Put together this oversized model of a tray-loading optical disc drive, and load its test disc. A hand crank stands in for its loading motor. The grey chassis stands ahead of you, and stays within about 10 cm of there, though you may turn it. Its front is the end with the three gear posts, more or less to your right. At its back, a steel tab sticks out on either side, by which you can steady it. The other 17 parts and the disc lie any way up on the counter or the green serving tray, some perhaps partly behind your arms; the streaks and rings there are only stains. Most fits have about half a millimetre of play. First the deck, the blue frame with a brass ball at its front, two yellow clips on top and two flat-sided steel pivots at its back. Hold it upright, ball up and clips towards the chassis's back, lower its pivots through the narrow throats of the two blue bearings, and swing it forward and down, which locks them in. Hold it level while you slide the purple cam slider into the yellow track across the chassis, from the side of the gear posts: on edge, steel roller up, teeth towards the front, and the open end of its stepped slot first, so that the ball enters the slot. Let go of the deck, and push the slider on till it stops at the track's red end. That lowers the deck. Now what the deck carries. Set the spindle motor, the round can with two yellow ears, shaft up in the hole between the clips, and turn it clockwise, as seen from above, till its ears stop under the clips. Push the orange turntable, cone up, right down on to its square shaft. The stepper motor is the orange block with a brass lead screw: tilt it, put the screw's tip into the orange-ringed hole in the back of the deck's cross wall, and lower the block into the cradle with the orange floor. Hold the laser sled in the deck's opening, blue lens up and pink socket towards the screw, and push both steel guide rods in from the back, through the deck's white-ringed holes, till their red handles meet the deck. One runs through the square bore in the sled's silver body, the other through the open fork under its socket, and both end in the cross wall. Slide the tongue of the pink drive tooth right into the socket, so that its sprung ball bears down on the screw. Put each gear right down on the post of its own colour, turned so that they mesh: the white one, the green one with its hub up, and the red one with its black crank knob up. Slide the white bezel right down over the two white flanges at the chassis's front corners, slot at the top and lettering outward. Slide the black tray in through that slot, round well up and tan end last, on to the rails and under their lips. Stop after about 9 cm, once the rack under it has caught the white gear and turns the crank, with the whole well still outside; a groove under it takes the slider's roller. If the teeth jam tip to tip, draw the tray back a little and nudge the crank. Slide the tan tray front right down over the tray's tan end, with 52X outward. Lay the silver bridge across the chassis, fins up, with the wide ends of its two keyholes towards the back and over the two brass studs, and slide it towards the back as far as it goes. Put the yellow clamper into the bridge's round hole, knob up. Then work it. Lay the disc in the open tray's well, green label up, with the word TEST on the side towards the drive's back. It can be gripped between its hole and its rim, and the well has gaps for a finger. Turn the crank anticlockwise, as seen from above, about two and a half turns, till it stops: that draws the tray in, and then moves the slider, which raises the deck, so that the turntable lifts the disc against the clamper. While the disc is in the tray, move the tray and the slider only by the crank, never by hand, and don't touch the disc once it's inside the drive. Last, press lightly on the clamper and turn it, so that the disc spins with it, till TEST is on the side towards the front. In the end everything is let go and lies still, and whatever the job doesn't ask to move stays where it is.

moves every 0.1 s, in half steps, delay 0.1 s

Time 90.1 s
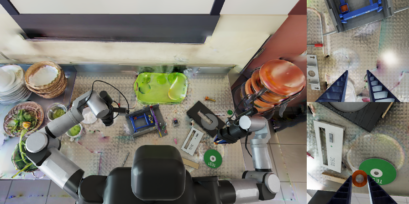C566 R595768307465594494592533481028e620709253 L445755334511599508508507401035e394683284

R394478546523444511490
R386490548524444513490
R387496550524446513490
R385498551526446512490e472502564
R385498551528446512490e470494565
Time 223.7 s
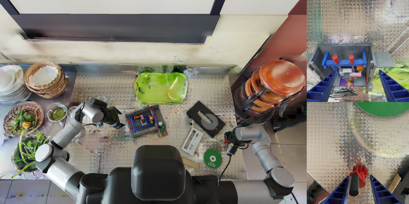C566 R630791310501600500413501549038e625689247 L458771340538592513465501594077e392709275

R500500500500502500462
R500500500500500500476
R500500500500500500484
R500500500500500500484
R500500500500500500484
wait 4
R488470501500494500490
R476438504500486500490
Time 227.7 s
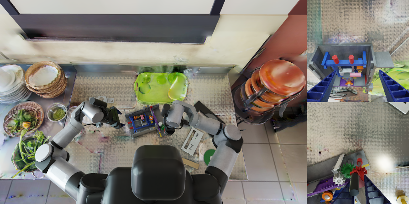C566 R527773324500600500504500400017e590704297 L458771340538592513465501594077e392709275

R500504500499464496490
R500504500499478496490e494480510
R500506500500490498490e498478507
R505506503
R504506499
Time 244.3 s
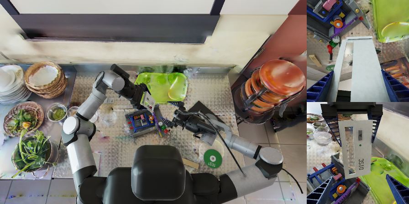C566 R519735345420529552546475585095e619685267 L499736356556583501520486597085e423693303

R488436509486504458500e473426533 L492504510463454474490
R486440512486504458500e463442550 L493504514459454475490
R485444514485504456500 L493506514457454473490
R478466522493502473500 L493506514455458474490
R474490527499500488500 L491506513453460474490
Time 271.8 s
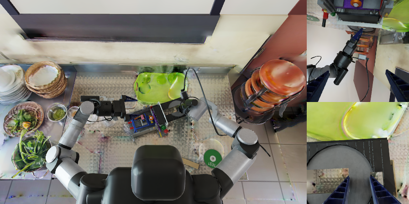C566 R554780367482586547594501535036e604694288 L485742349591538515478515596102e398720276

R488500495
R486500495
R486502495
R486502495
R486500495
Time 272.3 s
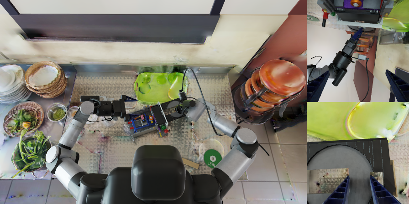C566 R552780366482586547594501535036e604695289 L485742349591538515478515596102e398720276

R488500493
R490500492
R490502494
R488502493
R486502491
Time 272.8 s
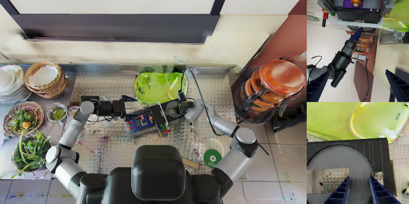C566 R550779365483586548594500534036e603695289 L485742349591538515478515596102e398720276

R500500500500500500490
hold
hold
hold
R504502499
R509502502
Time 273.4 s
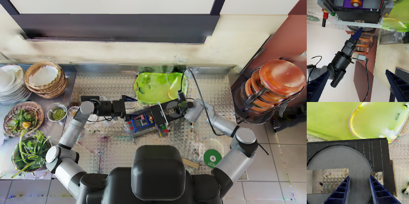C566 R550779365482586548594500534036e603695289 L485742349591538515478515596102e398720276

R509502502
R508502500
R506502499
R504502499
hold
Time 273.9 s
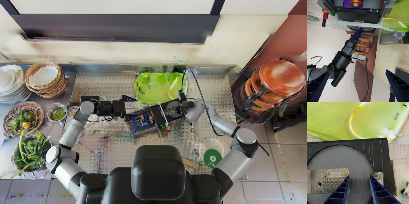C566 R551780366482586548594500534036e603695289 L485742349591538515478515596102e398720276

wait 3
R497500497
R493500496
R490500494
R490500494
R488502493
R486502491
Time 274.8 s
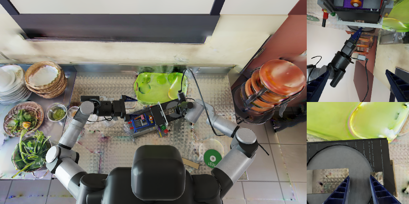C566 R550779365483586548594500533036e603695289 L485742349591538515478515596102e398720276

R500500500500500500490
hold
hold
hold
hold
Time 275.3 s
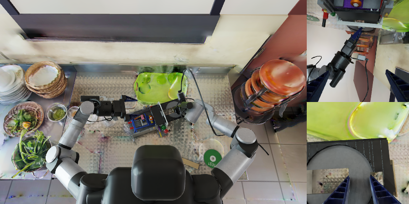C566 R550779365483586548594499533036e603695289 L485742349591538515478515596102e398720276

R502502501
R505504505
R508504506499500502490
R507502504
R507500504
R505498503
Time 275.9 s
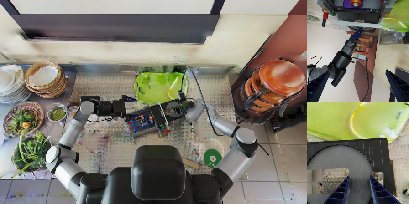C566 R550780366481586547594502534036e603695289 L485742349591538515478515596102e398720276

R505498503
R505498503
R505498503
R505498503
R505498503
R505500503
R503500503
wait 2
R498500500
R493500498
R491500496
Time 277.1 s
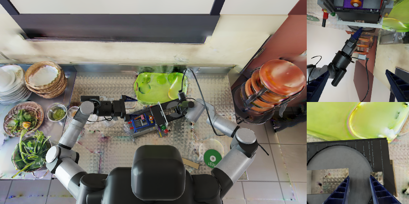C566 R551780366482586547594501533036e603695289 L485742349591538515478515596102e398720276

R488500495
R484500494
R482500494
R482500494
R480500493
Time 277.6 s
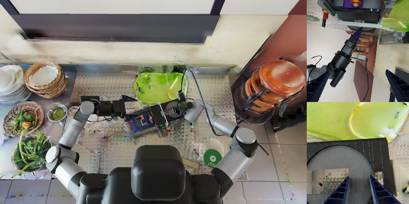C566 R550780365484586548595500532036e603695289 L485742349591538515478515596102e398720276

R500500500500500500490
hold
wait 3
R502498500
R508498500500498502490
R506500501
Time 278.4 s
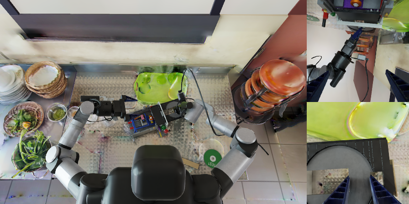C566 R551780365483586548594500533037e603695289 L485742349591538515478515596102e398720276

hold
hold
hold
R493500498
R488500495
R488500495
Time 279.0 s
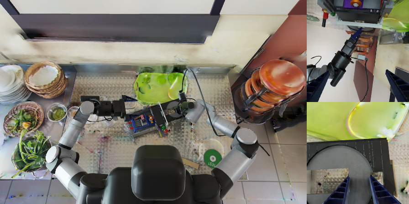C566 R551780365483586548595500533036e604695289 L485742349591538515478515596102e398720276

R490498494
R490498494
R488500493
R486500493
R486500493
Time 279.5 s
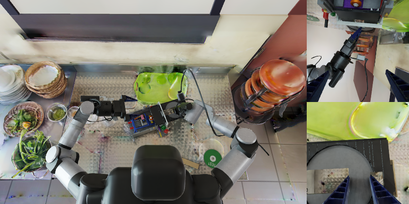C566 R549779364483586548595500532036e603695289 L485742349591538515478515596102e398720276

R488500495
R486502495
R486502495
R488500495
R495500495
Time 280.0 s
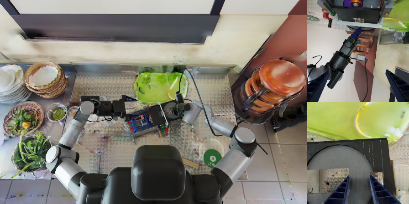C566 R547780363483586548595501533036e603695290 L485742349591538515478515596102e398720276

R497500497
hold
hold
hold
hold
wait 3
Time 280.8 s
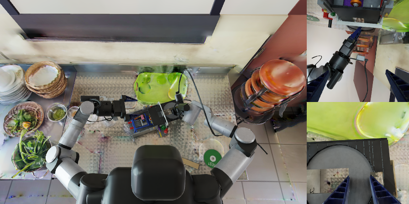C566 R546779363483586548594500533036e602695290 L485742349591538515478515596102e398720276

hold
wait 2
R500502500498500500514 L500500500500500500460
R500502500498500500508 L500500500500500500460
R500500500500500500505 L500500500500500500466
R503500503 L500500500500500500485
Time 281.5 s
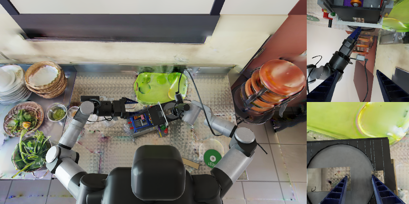C566 R546780363482586547594501533044e602695290 L485742349591538515478515596064e398720276

R503500503 L500500500500500500494
R503500503
R505500503
R505500503
R505488497 L529500468502506508500
R508476490 L557500437506512517500
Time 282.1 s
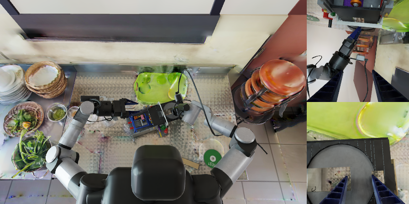C566 R546779362482586548594501534044e603695290 L486742348591539515478515596054e398720276

R509466487 L579500409509518520500
R509462486 L587500401510518522500
R507468488 L592498397508520523500
R504476493 L590496398507522521500
R504486499 L589496398509522520500
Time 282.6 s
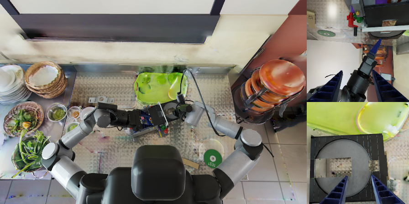C566 R547772358482586547594501534044e606691287 L506743326583556506489506599054e397714279

R503494503 L588496396509522520500
R503498503 L585508401507524521500
R503498503 L578524407507524521500
R503498503 L562562425507524521500
R503498503 L551592438505524521500
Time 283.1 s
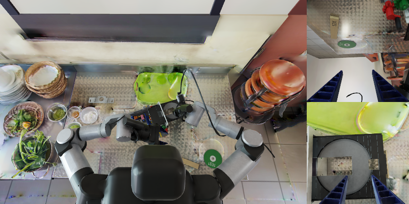C566 R547771358482586548594501534044e606690287 L527747302570571496507499600054e412711293

R503498503 L543610446503522522500
L543610446503522520500
L541612449501522520500
L541612449503522522500
L532590461502516518500e574536492
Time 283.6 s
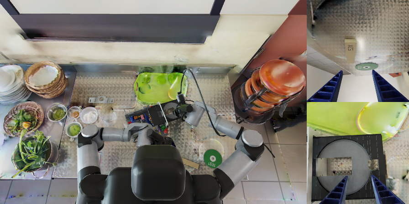C566 R548771358482586548594501533044e606690287 L541777286552584484530499595054e433721297

L522568472501512512500e555528489
L512536489501506506500
L503512495
L500500502
hold
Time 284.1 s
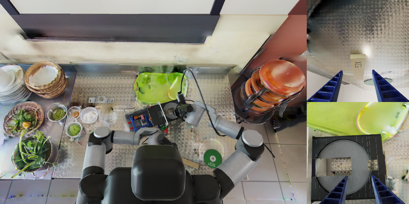C566 R548771358482586548594501533044e606690286 L544786282547587482535500594054e443725297

hold
L504504499
L510508498
L512510497
L508506498
L506508499
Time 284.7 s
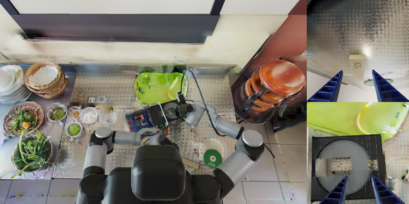C566 R548771358482586548594501533044e606690286 L545787282547587482535500594054e444725296

L508510498
L507512496
L505508497
L505510497
L506512499
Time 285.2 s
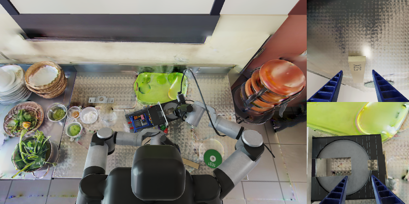C566 R548771358482586548594501533044e606690286 L547789282547587482535500594054e446726296

L505514497
L503510497e507494504
L505510497e507492504
L506512501
L505514497
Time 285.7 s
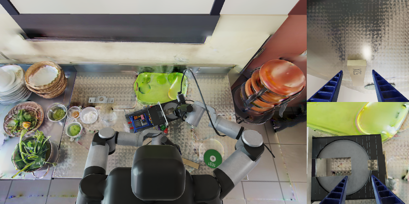C566 R548771358482586548594501533044e606690286 L548792281547587482535500594054e447726296

L503508497
L501504498
hold
hold
hold
L500502500500500500460
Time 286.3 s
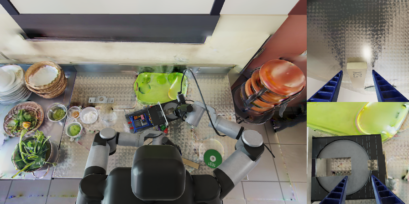C566 R548771358482586548594501533044e606690286 L549793281547587482535500594054e448727295

L500502500500500500460
L500502500500500500460
L500502500500500500471
L498502500500500500471
L498502500500500500471
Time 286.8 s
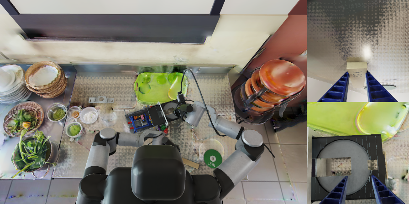C566 R548771358482586548594501533044e606689287 L549793281547586482535500594030e447726296

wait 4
R484472492494512510482 L494466508496496499490
R467444481486524518482 L487432513493490498490
R452420481485530522491 L470422546483470490490
R451416477483532523500 L449432570471452482490
R449412475483532525500 L438440585467444481490
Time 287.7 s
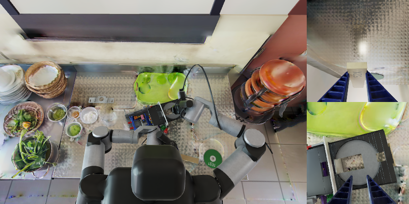C566 R542760354480589542598516513027e605686288 L544782287554582482520509598030e439724296

R447412476483534525500 L441438578467444481490
R449412475481534523500e481482515 L441438578462448480490
R447410476480534521500e478484518 L441438578460452479490
R447410476480536521500 L439440587458452479490e438506457
R447410476478536522500 L438440585456452478490e449506459
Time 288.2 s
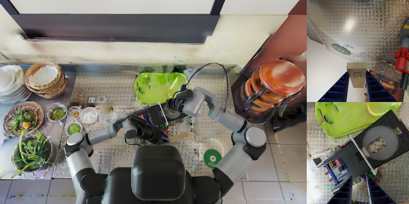C566 R529737347474591533591535476027e601680291 L528766308575565486479543588030e414723288

R455434482481530517500 L435442588451454477490
R458456490487524513500 L433440588449458477490
R466490496490514509500 L433442588449462477490
R472510503493508506500 L435442588449464475490
R477530508497506503500 L447454570458470481490
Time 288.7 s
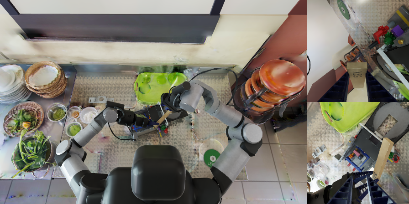C566 R518726344469591527578541452027e596676295 L512750330591542493466582546030e406724281

R482542511 L459466553470478487490
R485540506 L481482523484490492490
R489534505 L492496508
R493518504
R498508499
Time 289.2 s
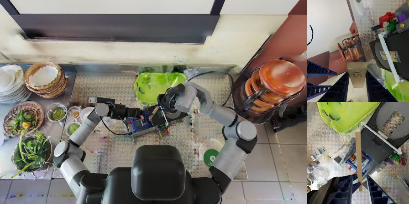C566 R515734346469591527576541450027e593680297 L505745339594533498468591525030e404723280

L502496500
Re499510502 L502496500
Re499510502
R495500497
hold
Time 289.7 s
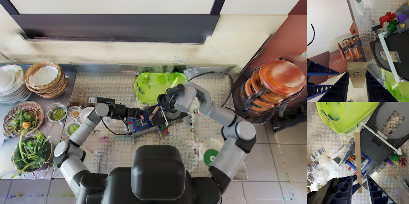C566 R515734346469591527576541450027e593681297 L505745339594533498469592525030e405723280

hold
R496504499
R494510501
R492514502
R494514501
R494514501
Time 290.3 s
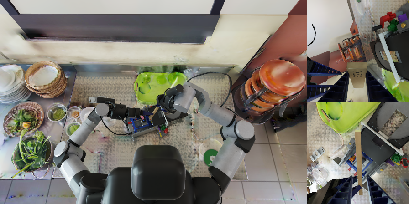C566 R514736346469591527576541450027e592682298 L505744339594533498469592525030e405723280

R495514503
R495514503
R495514503
R494516501
R496516501
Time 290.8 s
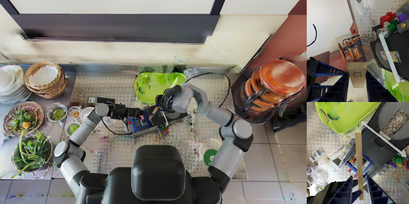C566 R512739347469591527576541450027e591683299 L505744339594533498469592525030e405723280

R497514503
R495514503
R496510501
R500506498
hold
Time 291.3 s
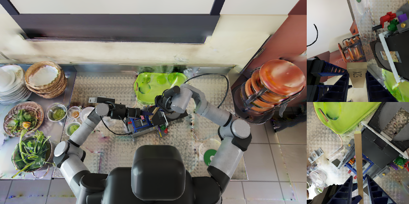C566 R512742348469591527576541450027e590685299 L505744339594533498469592525030e405723280

hold
hold
R500502500500500498473
R500500500500500498473
R498498500500500500487
R500500500500500500491
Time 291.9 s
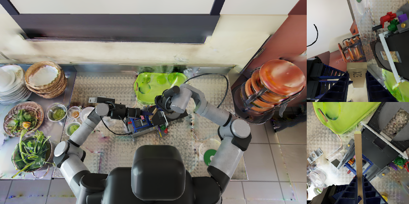C566 R512742348469591527577540450010e590685299 L505744339595533498469592525030e405723281

R500500500500500500491
R498500500500500500491
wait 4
L500500500500500500514
L500500500500500500511
L500500500500500500508
hold
hold
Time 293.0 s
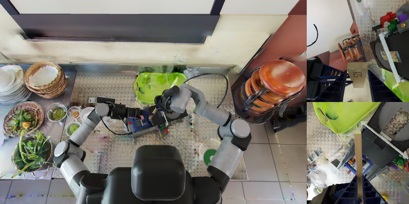C566 R511742348469591526577540450010e590685299 L505744339594533498469592525039e404723280

hold
L482494500
L463486501
L448488504507502502500
L444492505511502503500
L443508518530506511500
L442522524550510519500
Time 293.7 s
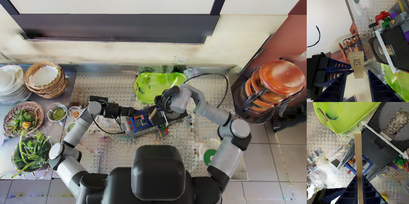C566 R511742348469591526577540450010e590685299 L495742339594535498467588533039e400720278

R518508506490522502491 L444528532561514524500
R536516514481544505491 L444534532564516526500
R552526518475556506491 L444534534562518528500
R556528519473562507491 L442536533561522531500
R559528521474564504491 L444534532561524531500
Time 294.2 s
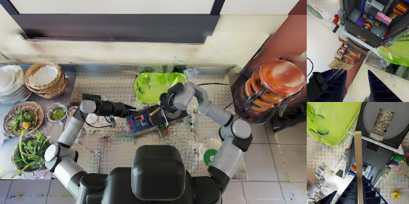C566 R519745351474594523553534422010e592685298 L480750347584554510461546580039e397718277

R557528521476564504491 L444532534559524533500
R556528519476566502491 L444534534556528536500
R558528519476566502491 L444534532554532536500
R554526520480566501491e498520500 L444534532551532539500
R554528520479566499491e495520503 L444536532549532540500
